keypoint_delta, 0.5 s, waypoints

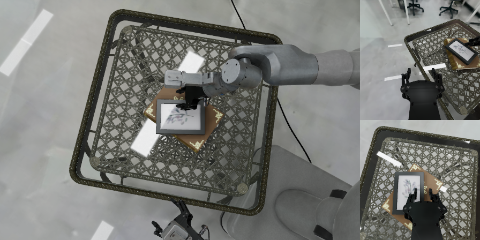R 5 848 243, -58 82 1, 2 0 100, 39. L -36 794 -95, -63 59 51, 63 0 77, 69. Camera 937, 0 98 20, 100 0 0

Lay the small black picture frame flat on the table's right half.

R501522499501501495502501504
